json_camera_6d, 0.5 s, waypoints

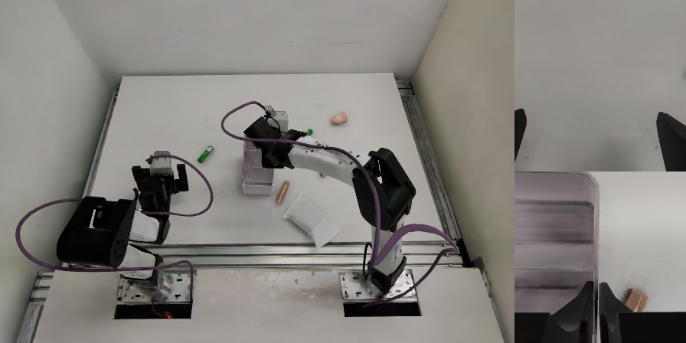R 51 -35 993, 3 -15 99, 100 2 -3, 4. L -284 0 998, -12 -72 68, 99 -5 13, 90. Camera 939, -1 -50 -86
{"right": {"position": [0.051, -0.035, 0.993], "rotation": [0.013, -0.988, -0.154, 0.999, 0.018, -0.030], "gripper": 0.004}, "left": {"position": [-0.284, 0.000, 0.998], "rotation": [0.060, -0.690, -0.721, 0.991, -0.046, 0.127], "gripper": 0.090}}

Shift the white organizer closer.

{"right": {"position": [0.049, -0.037, 0.993], "rotation": [0.020, -0.987, -0.159, 0.999, 0.024, -0.022], "gripper": 0.000}, "left": {"position": [-0.284, 0.000, 0.998], "rotation": [0.060, -0.690, -0.721, 0.991, -0.046, 0.127], "gripper": 0.090}}
